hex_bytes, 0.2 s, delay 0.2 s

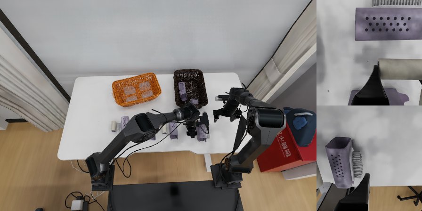R 370 881 419, 0 99 -11, 100 0 2, 83. L 198 934 379, 17 99 -1, 3 -2 -100, 62. Camera 1014, 1 87 50, 100 -1 0

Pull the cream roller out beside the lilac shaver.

75C7E774B8319008022C37DD7FC8D9800800800C99
